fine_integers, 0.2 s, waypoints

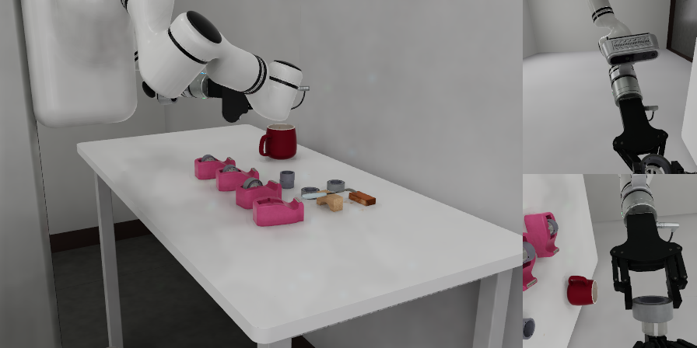R 401 -43 243, 46 87 -17, 8 15 98, 3. L 356 -18 241, 38 -92 3, -2 -4 -100, 41. Camera -184 -1149 440, 42 86 -29, 90 -44 0
40070,-4307,24317,5288,21344,17940,307,35640,-1778,24123,-4293,19740,-20570,4129

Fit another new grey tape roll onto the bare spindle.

39303,-4016,24193,5282,21366,17925,0,35673,-1796,24166,-4319,19742,-20577,0
